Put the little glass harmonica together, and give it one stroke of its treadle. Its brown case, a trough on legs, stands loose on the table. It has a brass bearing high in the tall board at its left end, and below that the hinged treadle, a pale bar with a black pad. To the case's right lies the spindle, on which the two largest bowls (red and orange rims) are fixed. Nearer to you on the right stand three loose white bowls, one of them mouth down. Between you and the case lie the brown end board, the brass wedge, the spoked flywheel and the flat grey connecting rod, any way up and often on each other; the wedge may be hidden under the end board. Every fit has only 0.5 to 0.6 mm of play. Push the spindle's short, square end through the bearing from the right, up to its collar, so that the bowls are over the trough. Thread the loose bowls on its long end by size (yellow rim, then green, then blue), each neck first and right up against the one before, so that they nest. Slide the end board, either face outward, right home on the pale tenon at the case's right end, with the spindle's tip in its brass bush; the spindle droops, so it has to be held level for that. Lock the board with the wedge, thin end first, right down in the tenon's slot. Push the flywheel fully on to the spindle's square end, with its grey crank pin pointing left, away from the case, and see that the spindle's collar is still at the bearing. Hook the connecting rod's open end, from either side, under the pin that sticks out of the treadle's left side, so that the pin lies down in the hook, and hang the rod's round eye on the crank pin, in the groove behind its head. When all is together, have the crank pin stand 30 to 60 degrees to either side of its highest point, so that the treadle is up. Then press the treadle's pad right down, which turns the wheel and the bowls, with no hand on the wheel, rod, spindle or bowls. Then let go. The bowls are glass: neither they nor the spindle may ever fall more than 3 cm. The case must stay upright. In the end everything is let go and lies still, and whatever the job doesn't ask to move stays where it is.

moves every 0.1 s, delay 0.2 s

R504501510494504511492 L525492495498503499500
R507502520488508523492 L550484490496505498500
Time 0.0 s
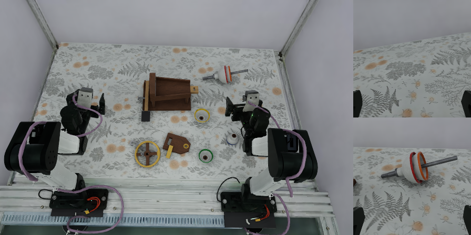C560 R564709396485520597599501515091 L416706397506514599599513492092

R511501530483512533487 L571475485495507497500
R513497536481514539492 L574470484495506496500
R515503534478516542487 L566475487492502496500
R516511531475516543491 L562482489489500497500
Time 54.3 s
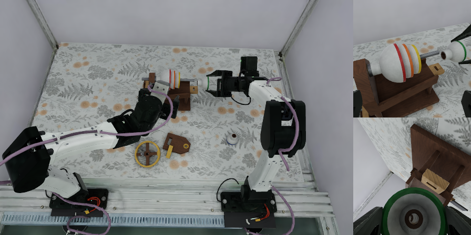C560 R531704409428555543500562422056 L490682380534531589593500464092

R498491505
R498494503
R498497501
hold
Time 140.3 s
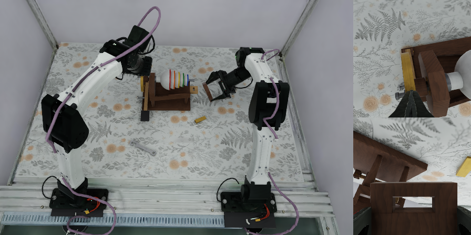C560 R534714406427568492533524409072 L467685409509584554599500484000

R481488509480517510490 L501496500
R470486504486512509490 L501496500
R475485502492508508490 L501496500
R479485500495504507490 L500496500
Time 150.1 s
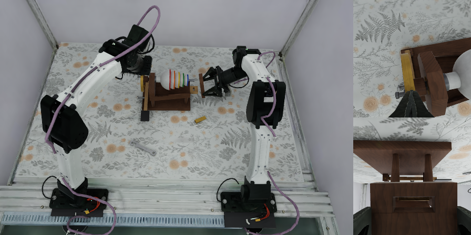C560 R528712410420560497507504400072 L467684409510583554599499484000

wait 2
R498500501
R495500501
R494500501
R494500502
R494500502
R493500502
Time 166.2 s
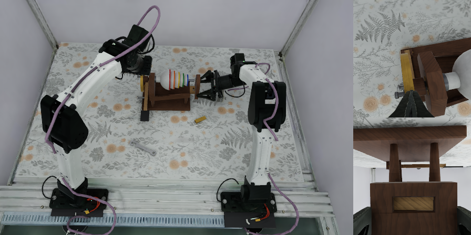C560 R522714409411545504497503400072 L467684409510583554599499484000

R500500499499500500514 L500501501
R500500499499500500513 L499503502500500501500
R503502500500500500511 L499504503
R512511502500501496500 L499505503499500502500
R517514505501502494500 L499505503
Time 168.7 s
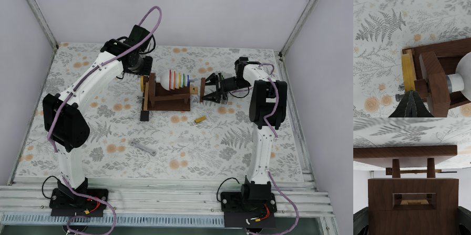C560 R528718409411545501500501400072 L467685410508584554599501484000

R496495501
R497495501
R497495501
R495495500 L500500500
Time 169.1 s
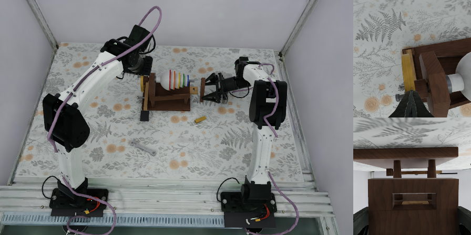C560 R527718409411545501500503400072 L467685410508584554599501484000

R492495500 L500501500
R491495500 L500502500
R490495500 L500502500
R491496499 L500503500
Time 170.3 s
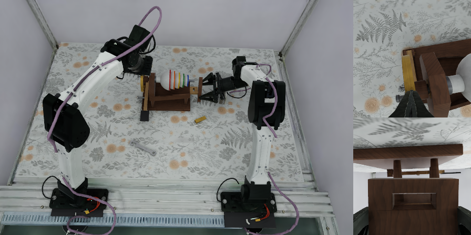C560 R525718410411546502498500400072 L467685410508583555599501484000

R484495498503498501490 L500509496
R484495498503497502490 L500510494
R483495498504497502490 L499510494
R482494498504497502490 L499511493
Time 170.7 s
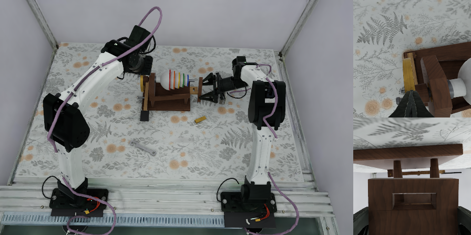C560 R525718410411546502497499400072 L467685411507583556599501485000

R482494498504497502490 L499511493
R482495499504497502490 L500512492497501499500
R481494499504497502490 L500512492497501500500
R481494498504497502490 L500512491496501500500
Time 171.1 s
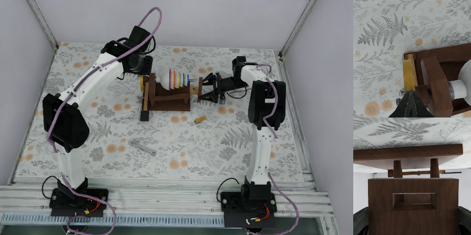C560 R525718410411546503497499400072 L467686411508582557599501485000

R481495498504497502490 L500512491496501500500
R481494499504496502490 L499512492496501500500
R481494499504496502490 L499512492496501500500
R481494499504496502490 L499512492496501500500
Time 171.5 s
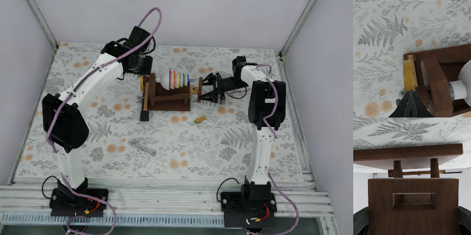C560 R525718410411546503496499400072 L467686411508582557599501485000

R481494499504496502490 L499512492495501500500
R481494499504496502490 L499512493495501501500
R481494499504496502490 L499511493495501501500
R481494499504496502490 L499511493495501501500
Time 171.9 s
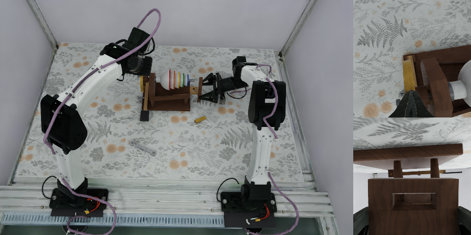C560 R525718410411546503496499400072 L467686411509581558599500485000

R484494498504496501490 L499508494495501501500
R486494498504496501490 L499506494495501501500
R488494498504496501490 L500503494494502501500
R491494497504496501490 L500500495495502501500
R493494497504496501490 L502496496495502501500
R495493497504497501490 L502495499497502501500
R497493497503497500490 L502495502
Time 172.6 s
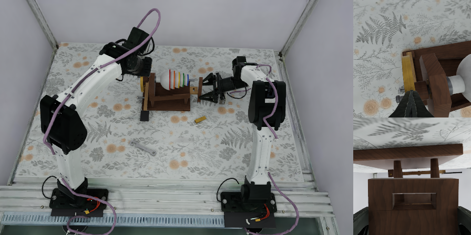C560 R525718410411546503497500400072 L467685409509583555599500484000

R500493497503497500490 L502495505
R502493497502498500490 L503496506
R504494497 L503498506
R504495498 L503498507
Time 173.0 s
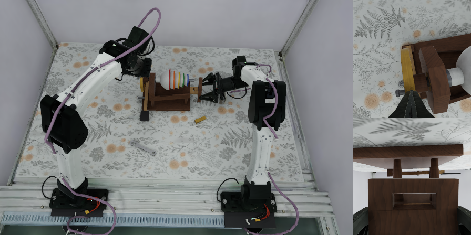C560 R525718409411546502498502400072 L467686408509585552598500483000

R504495499 L503499507
R504494500 L503500507
R504495500 L503501506
R504494501 L503501506
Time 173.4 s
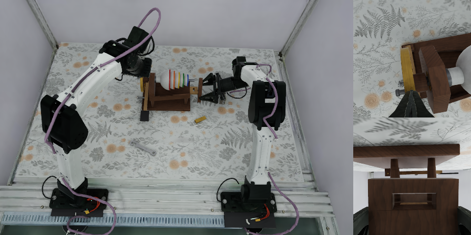C560 R525718409411546501499502400072 L467686408509585552598500483000

R503495501 L502502506
R502495500 L502503506
R501497500 L502504505
R498497500 L502504505
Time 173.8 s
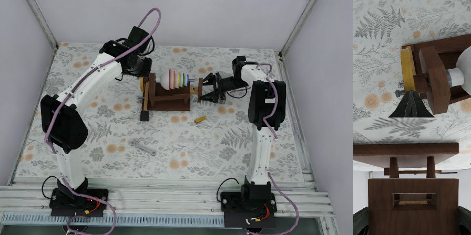C560 R525717409411546501500502400072 L467686408509584553598500483000

R495497500 L501505505
R493497500 L501506505
R492497501 L501507504
R490497501 L502507504
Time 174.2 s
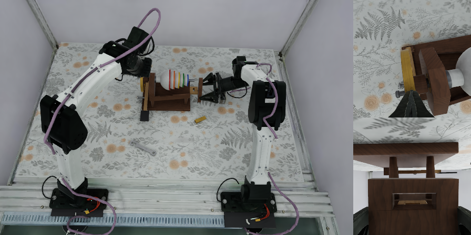C560 R525717408411546501500502400072 L467686408509584554598500483000

R488498500 L502508503
R487498498 L501509503
R486498498 L501509503
R485498498 L501510503
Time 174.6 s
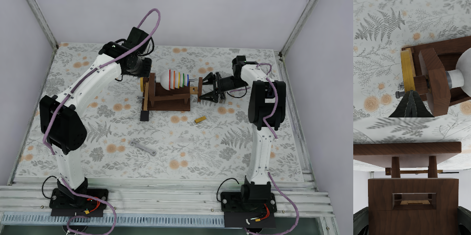C560 R525717409411546502499501400072 L467685408510583555599500483000

R485497498 L501511503
R484497498 L501512502
R484497498502498501490 L501512502
R483497498502498501490 L501512501
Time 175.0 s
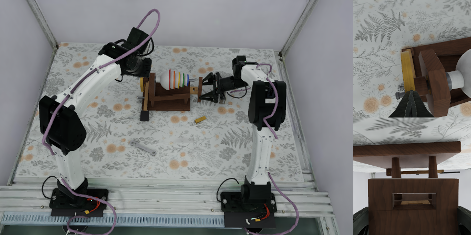C560 R525717409412547502498500400072 L467685408510583556599500483000

R483497498503498501490 L501512502497500502500
R483497498503498501490 L501512501497500502500
R482497498503498501490 L500512501497500502500
R482497498502497501490 L500512501497500502500
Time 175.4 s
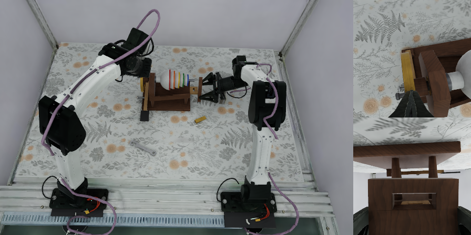C560 R525717409412547502497500400072 L467685409510582556599500483000

R481497498502497501490 L500512502497500502500
R481497498502497502490 L500512501497500502500
R480497498503497502490 L500512501497500502500
R480497498503497502490 L500512502497500502500
R480497498502497502490 L500512502497500502500
R480497498502497502490 L500512501497500502500
R480497498502497502490 L500512501497500502500
R480497498503497502490 L500512501497500502500
R480497498503497502490 L500512502497500502500
R480497498502497502490 L500512501497500502500
R480497498502497502490 L500512501497500502500
R482497498503497502490 L500509502497500502500
R484497498503497502490 L500506503497500502500
R486497498502497502490 L500503503497500502500
R487497498503497502490 L501500504497500502500
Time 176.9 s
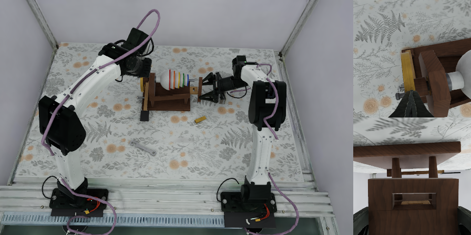C560 R525717409412547503497500400072 L467685408510582556599500483000

R489497498503497502490 L501498505
R490497498502498502490 L501495505
R490497498502497502490 L502495505
R490497498502498502490 L502495506
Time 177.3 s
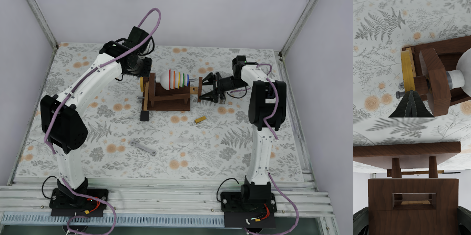C560 R525717409412547503497500400072 L467685408509584553599501483000

R490497498502498502490 L502497506
R490497499502498502490 L502498507
R490497498502498502490 L503499508
R490497498501498502490 L503500508
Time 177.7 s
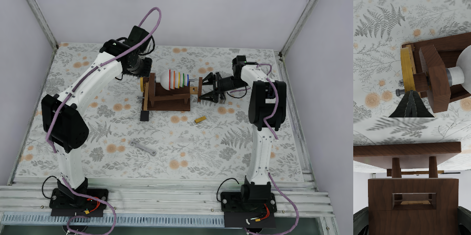C560 R525717409412547503497501400072 L467686408509585552598501482000

R491497498 L503500508
R491497498 L503501508
R489497498 L502502507
R487497498 L502503507
R486497498 L502504507
R486497498502498501490 L502504506
R485497498502498501490 L501505506
R485497498502498502490 L501506506
R485497498 L501506505
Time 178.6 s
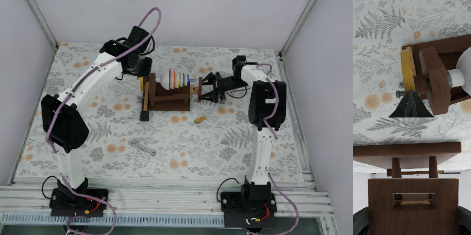C560 R525717409412547503497501400072 L467685408509584553599501483000

R484498498 L501507505
R484497498 L501508504
R483497498 L501509504
R483498498 L501509504
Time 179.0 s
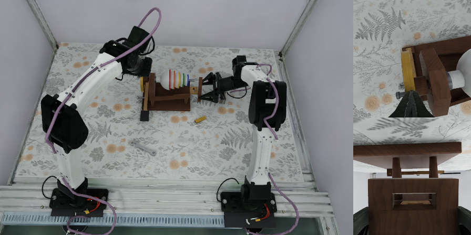C560 R525717409412547503497502400072 L467685409509584554599501483000

R482498498501498502490 L501510503
R482498498501498502490 L501511503
R481498498501497502490 L501511503
R481497499502497502490 L501512502
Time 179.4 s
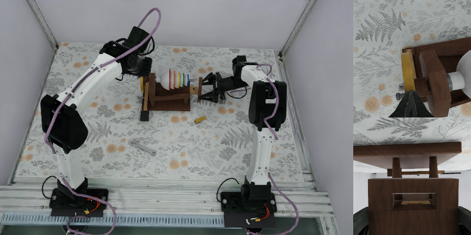C560 R525717409412547503497501400072 L467685409509583555599500483000

R481497499502497502490 L500513502
R481497499502497502490 L500513501
R481497499502497502490 L500513501
R481497499502497502490 L501513500497501501500
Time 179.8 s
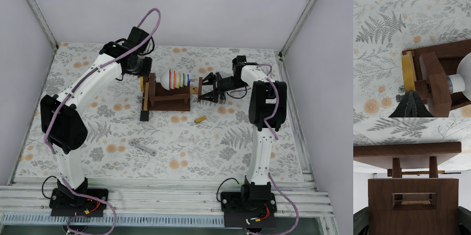C560 R525717409412547503497501400072 L467685410509582556599500483000

R481497499502497502490 L501513499497501501500
R481497499502497502490 L500513499497501501500
R481497499502497502490 L500513498497501501500
R481497499502497502490 L500513498496501502500
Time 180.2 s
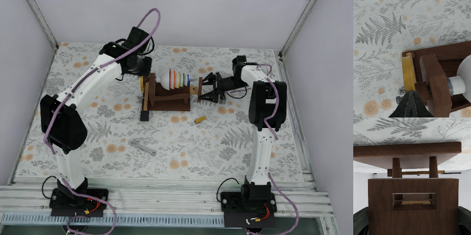C560 R525717409412547503497501400072 L467685410510582557599500484000

R481497498502497502490 L500513498496501502500
R481497498502497502490 L500513498496501502500
R481497499502497502490 L500513498496501502500
R480497499502497502490 L500513498496501502500
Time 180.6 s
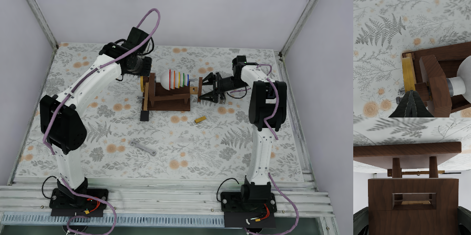C560 R525717409412547503497501400072 L467685410510582557599500484000

R478497499502497502490 L500513498496501502500
R476497499502497502490 L500513498496501502500
R475497499502497502490 L500513498496501502500
R473497498503496502490 L500513498496501502500
R471497498503496502490 L500513498496501502500
R472497498503496502490 L500513498496501502500
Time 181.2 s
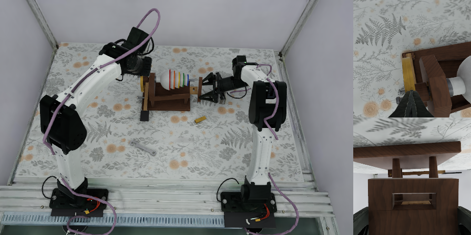C560 R525717409412548504496500400072 L467685410510582557599500484000

R473497497503496502490 L500513498496501502500
R474497496502495503490 L500513498496501502500
R475497495502495503490 L500512498496501501500
R475497495502495503490 L501513498496501501500
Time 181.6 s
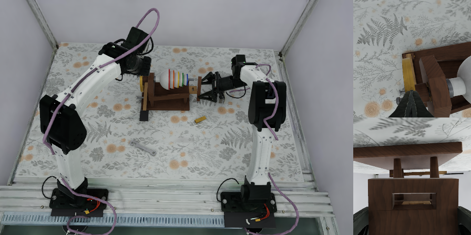C560 R524717410412548505495501400072 L466685411509582557599500484000

R475497495502495503490 L501513497496501501500
R475497495502495503490 L501513497496501502500
R475497495502495503490 L501513497496501501500
R475497495502495503490 L501512497496501502500
R475497495502495503490 L501512497496501502500
R480498496502496502490 L500510497496501502500
R486498497501497502490 L500507497496501502500
R492499497501497501490 L500505497496501502500
R497499498501498501490 L500502497496501501500
R502499499500499501490 L500499498496501501500
R507500499499500500490 L500497499496500501500
